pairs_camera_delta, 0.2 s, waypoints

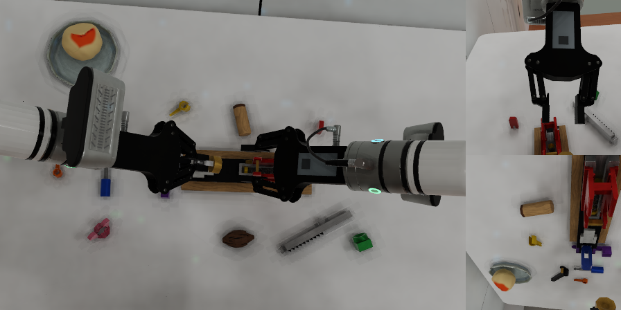R 24 11 764, -81 -1 59, -8 99 -9, 31. L -44 10 784, 74 13 65, -10 99 -9, 7. Camera 910, 0 -21 -98

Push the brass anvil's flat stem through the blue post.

R: position x=+3 y=+0 z=-1 rotation rx=-0.4 ry=-0.6 rz=+0.6 grip=-1 | L: position x=+7 y=-2 z=-3 rotation rx=-0.6 ry=+1.4 rz=-0.3 grip=-7
